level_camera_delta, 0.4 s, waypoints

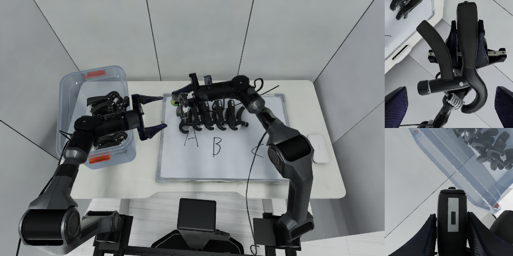R -60 674 486, -95 30 6, 20 74 -64, 28. L -110 635 399, 86 27 44, -10 -74 66, 84. Camera 961, -1 88 47, 100 1 0

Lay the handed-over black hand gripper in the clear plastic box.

R501500501501500500472 L562520545494494500499
